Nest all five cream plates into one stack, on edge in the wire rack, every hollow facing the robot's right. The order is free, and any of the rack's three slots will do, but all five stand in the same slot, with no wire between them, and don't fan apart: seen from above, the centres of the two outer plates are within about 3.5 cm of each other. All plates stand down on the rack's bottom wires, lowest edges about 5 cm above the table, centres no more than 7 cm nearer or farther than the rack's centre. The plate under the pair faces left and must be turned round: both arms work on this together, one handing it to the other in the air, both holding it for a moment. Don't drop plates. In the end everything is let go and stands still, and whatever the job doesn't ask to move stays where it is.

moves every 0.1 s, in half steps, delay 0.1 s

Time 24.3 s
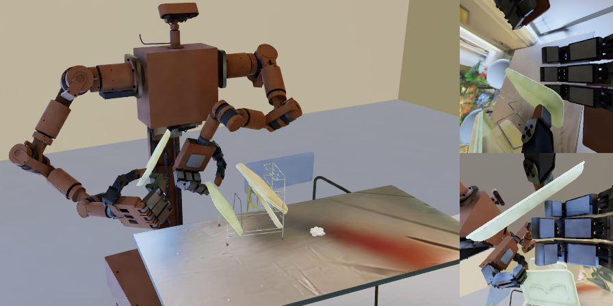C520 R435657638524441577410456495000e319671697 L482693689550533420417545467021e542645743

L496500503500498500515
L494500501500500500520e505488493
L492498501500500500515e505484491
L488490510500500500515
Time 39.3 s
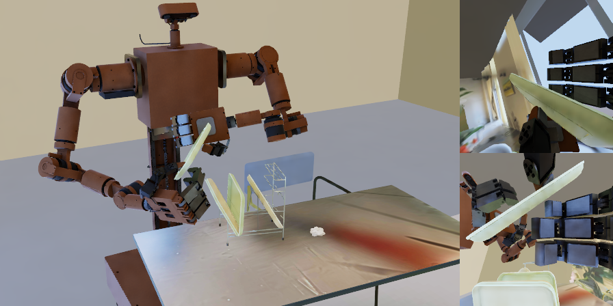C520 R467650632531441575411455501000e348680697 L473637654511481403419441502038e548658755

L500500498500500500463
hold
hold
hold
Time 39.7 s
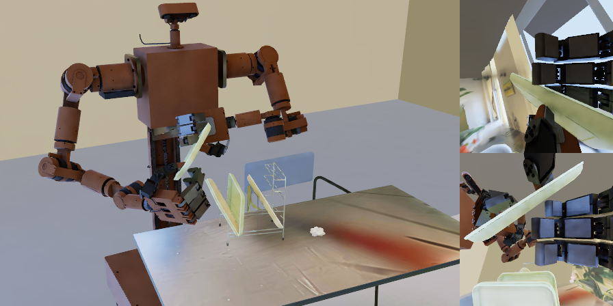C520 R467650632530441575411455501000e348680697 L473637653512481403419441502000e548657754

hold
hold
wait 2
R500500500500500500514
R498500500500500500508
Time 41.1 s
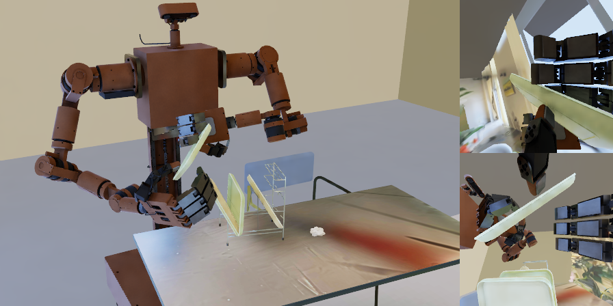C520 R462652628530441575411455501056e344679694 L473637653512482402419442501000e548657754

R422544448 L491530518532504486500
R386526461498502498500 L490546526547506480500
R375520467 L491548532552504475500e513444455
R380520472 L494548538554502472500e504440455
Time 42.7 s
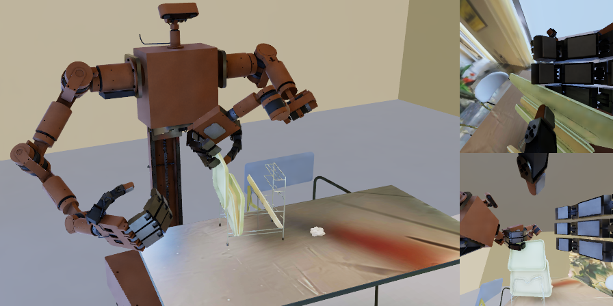C520 R428663615530441575411455501057e324669684 L491663673528548417405503470000e556635740

L513500502
L504500501
hold
hold
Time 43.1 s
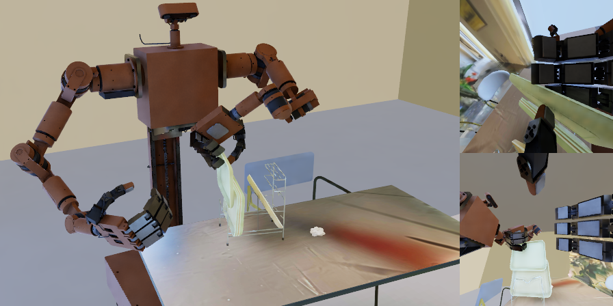C520 R428663615530441575411455501057e324669684 L494663673529548417405505470000e558635740

hold
L500504500499500496500
L502508498499500492500
L499520496500500486500
L497528494499502482500
L487538494502502477500
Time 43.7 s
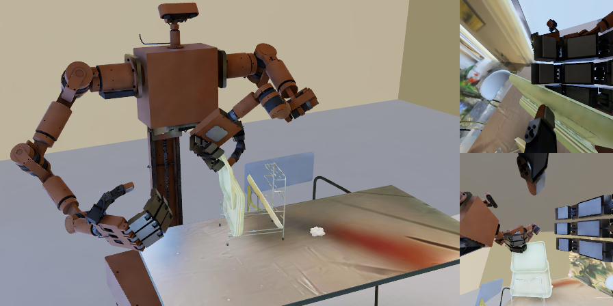C520 R428663615530441575411455501057e324669684 L494665673532545417405512471000e556634739

L479542494504500477500e448492483
L471544495504500475500e438490482
L466546494505500473500
L477546496505500481500
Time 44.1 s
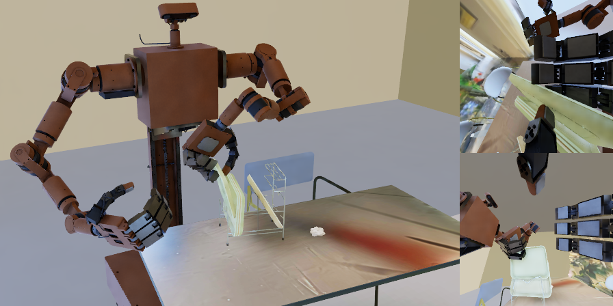C520 R428663615530441575411455501057e324669684 L489675671539541418409530471000e548632736

L489542498502500489500
L496540499501500494500
L498540500
L498532500501500496500
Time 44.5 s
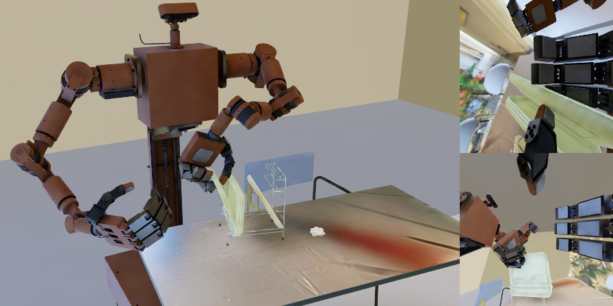C520 R428663615530441575411455501057e324669684 L488683671543539418412537472000e542631735

L498526500
L498516500
L500510500
L502504500
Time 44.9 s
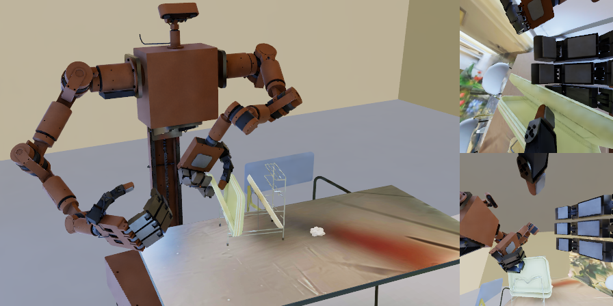C520 R428663615530441575411455501057e324669684 L487688671543539419412539472000e541632736

hold
hold
hold
L500500500500500498514
L500500500500500498508
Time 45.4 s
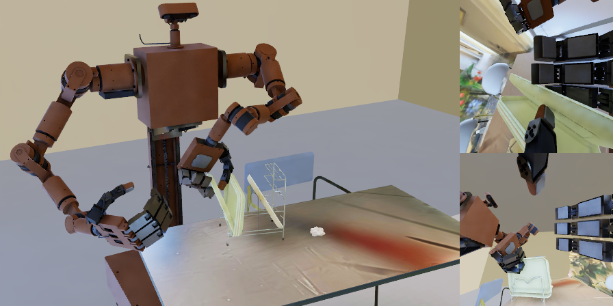C520 R428663615530441575411455501057e324669684 L487688671543539419412539472004e540632736

hold
hold
hold
hold
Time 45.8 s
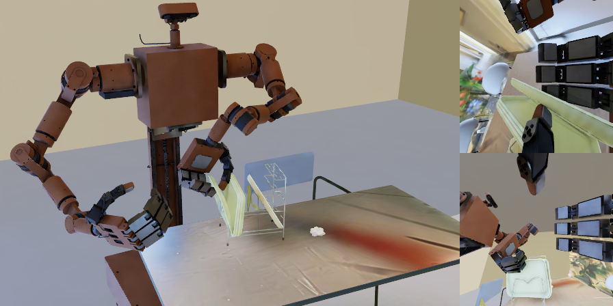C520 R428663615530441575411455501057e324669684 L487688671543539419412539472007e540632736

hold
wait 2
L500500500500500500510
L500500500500500500510
L498500500500500500508
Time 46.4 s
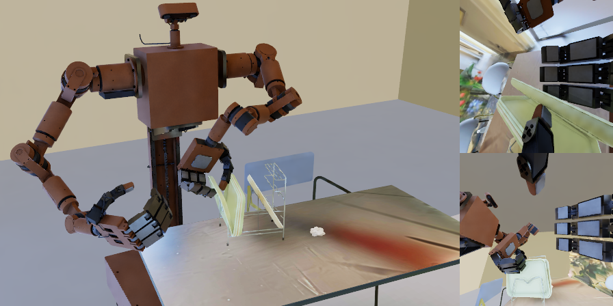C520 R428663615530441575411455501057e324669684 L487688671543539419412539472015e540632736

L496500501500500500507
L492498501500500500517
L490498502500500500519
R507504517508496499500 L489496504500500500521
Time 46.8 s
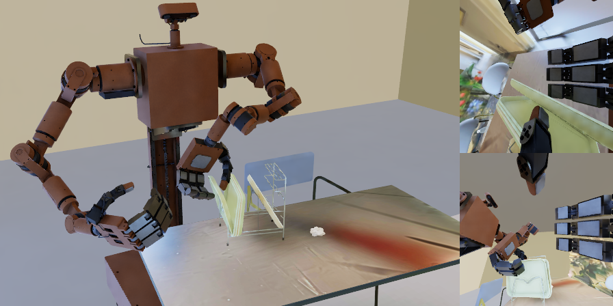C520 R428663615530441575411455501057e324670685 L486688671543539419412540472039e540632736

R512510532515492495500 L487496504500500500515
R524522567529482491500 L484470499500500500506
R537530595541474489500 L481444495
R544536612549472488500 L501424484490518512500
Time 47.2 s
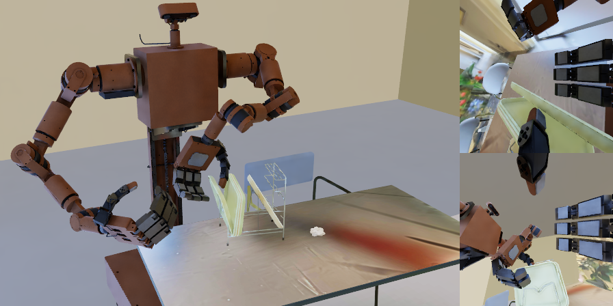C520 R431665624520428567409461486057e323670688 L483684671544539419413540472057e539631735

R542536615553474487500 L524414474480534524500
R542538617553474489495 L550416473472542523500e573508510
R542538617555474491495 L563420477467546518500e574508516
R542536617558476494500e499514567 L577434485465546506500
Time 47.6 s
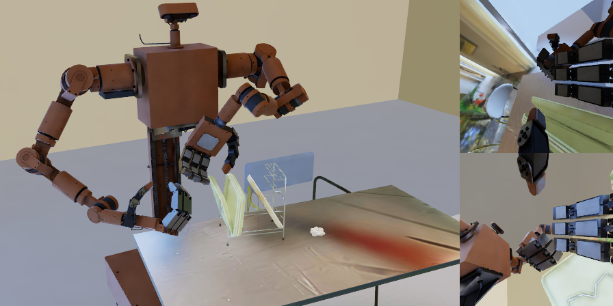C520 R440673648502407537412480456052e321673698 L488666666515528405403523491057e549628735

R542536617558478494500e500514573 L581442488463544498500
R545538618556478496500 L586446491460544491500
R544540616559480498500 L591448497459542487500e574496530
R545540608557482500500 L597450499460540480500e568496531
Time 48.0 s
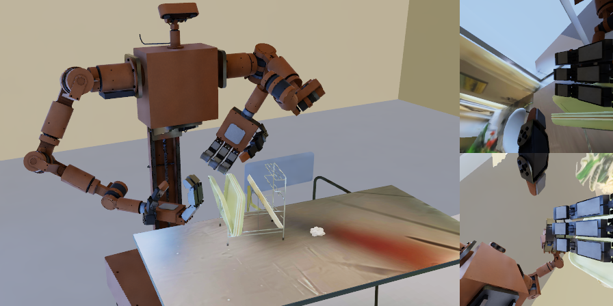C520 R449681672496400495421506440052e321675710 L504654664481500402405526518057e566626740

R548542601557484502500 L600454503461538476500
R547538585549488502500e520508559 L601454507463538472500
R545532573543490503500e524508555 L603452509462536470500
R550528565537492504500 L605452510464534466500e563486546
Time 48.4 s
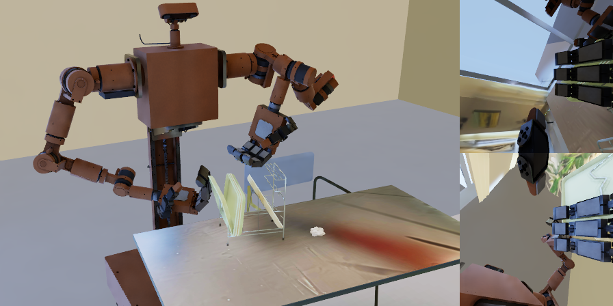C520 R459689691499410457427530438052e325677721 L524644665451479416420549535057e581623748

R552528556537492504500 L606454514465534461500e554492545
R559526549537494504500 L606458516468530457500
R564526544537496504500 L607456518470528454500
R585530544546496506500 L603454519473528452500e549476550
